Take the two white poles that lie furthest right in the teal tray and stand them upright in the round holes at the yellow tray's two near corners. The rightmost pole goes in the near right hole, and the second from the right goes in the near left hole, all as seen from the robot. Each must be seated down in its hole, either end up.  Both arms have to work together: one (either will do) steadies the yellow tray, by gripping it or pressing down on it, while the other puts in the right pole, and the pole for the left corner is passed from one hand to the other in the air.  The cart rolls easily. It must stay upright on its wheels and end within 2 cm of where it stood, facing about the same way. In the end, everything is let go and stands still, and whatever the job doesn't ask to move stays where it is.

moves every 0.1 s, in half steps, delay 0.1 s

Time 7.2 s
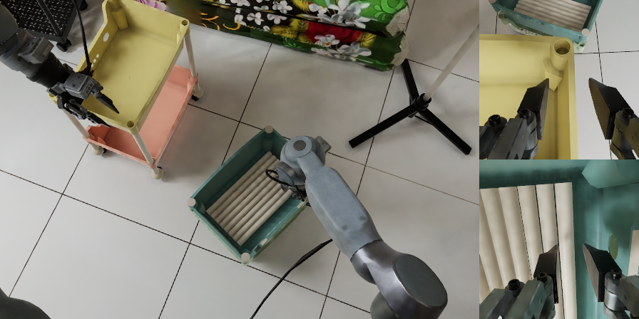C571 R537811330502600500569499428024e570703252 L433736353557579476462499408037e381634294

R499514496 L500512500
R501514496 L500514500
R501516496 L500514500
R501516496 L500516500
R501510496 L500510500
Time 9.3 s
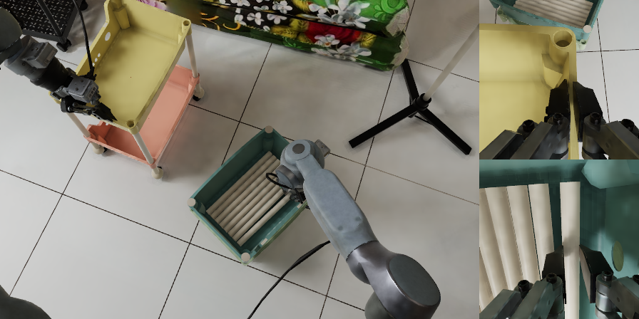C571 R537815329502600500569498428015e569704252 L433740353557579476462499407005e382635295

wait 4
R500470500
R500440500502500499490
R498404507506500498490
R496384508506500498490
R489376512509496497490
R487376513511494496490
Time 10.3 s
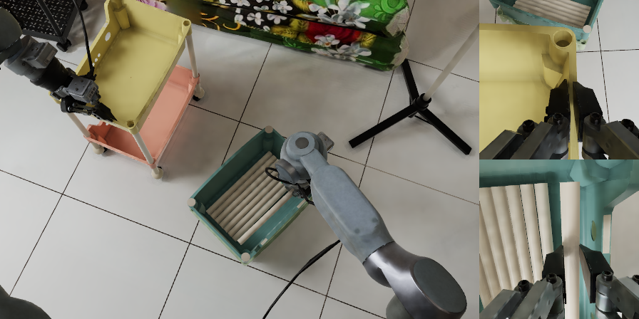C571 R537797328505600501570497428015e577699250 L433740353557579476462499407005e382635295

R472384516516486492490
R461390522521478489490
R453408522523472488490
R452426520525470487490e516440522
R456440519525472487490e512434523
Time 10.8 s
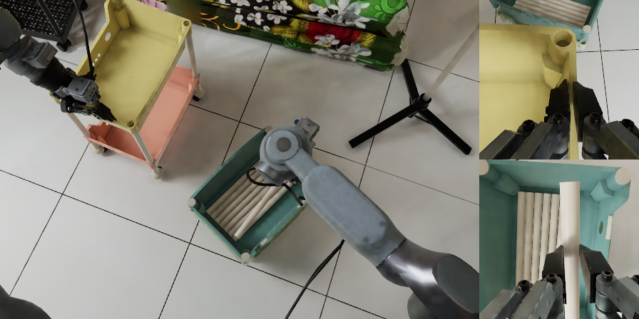C571 R529771333511598519580502440015e583690252 L433740353557579476462499407005e382635295

R458442518525470485490
R456444519525472487490
R449444517524472490490
R449444517524470490490e501450516
R451444517527470491490e503448516
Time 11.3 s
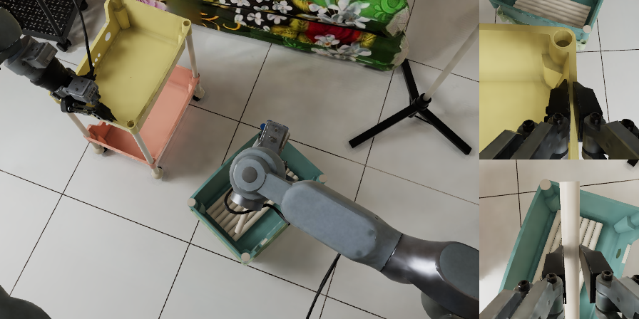C571 R518757338514589543593503463015e584680256 L433740353557579476462499407005e382635295

R455440515528472490490
R451442512525472494490
R451442512526472495490
R453442512528472497490
R454444507527472499490
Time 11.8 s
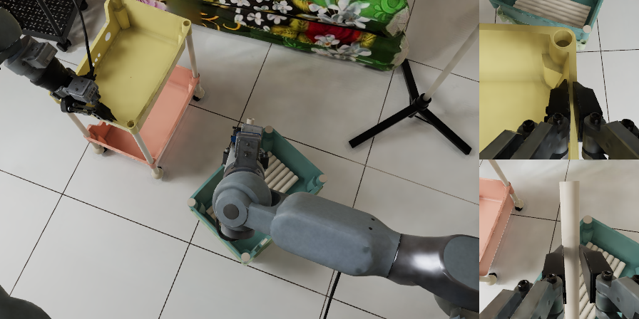C571 R506742343505575566599503488015e585671258 L433740353557579476462499407005e382635295

R454444507525472500490
R454440509526472502490
R454440509528472501490
R458442506527474504490e521504482
R456444502527474506490e523510480
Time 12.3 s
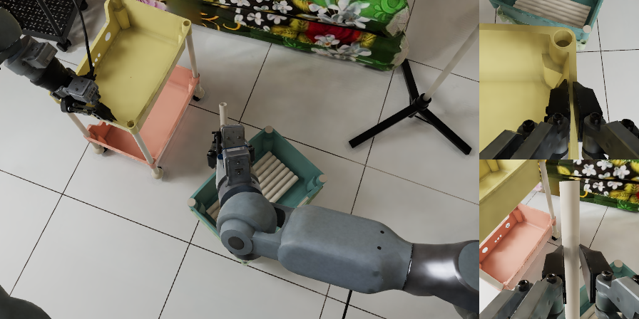C571 R493727345486556582599503515015e589667256 L433740353557579476462499407005e382635295

R456446502525474506490
R454446501526474508490
R458444501526474508490
R460446499524474509490
R460446499523474511490e518514479
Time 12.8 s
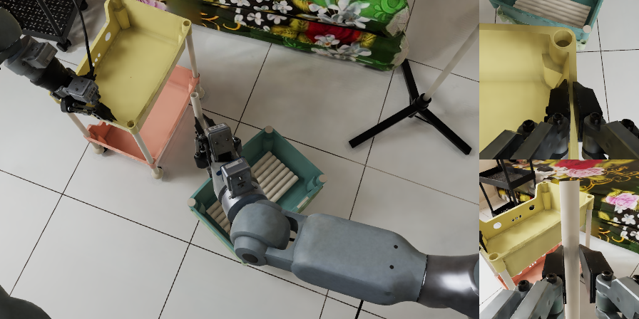C571 R480712345462534586592503540015e594668251 L433740353557579476462499407005e382635295

R461448498523474513490e514522480
R464450499522476516490
R464450499522476516490
R465450497523476518490
R467454496521476518490
